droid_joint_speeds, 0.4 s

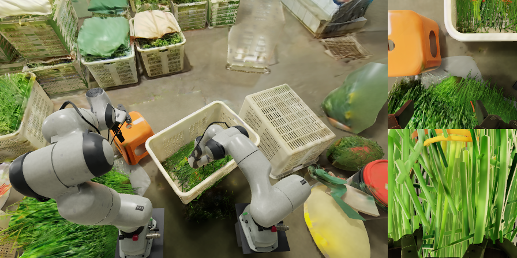R joints 29 83 0 -89 6 170 80, 482 -55 -329, -3 -2 -100, -84 -54 3, 65. L joints -9 -8 24 -146 6 138 67, 437 417 183, 0 0 -100, -84 -54 0, 87. Camera -186 37 1144, 56 -3 -83, -6 -100 0

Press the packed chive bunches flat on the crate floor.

[0.01, 0.00, 0.00, 0.00, 0.00, 0.00, 0.00, 0.27, 0.00, 0.01, 0.00, 0.01, 0.00, 0.00, -0.01, 0.00]
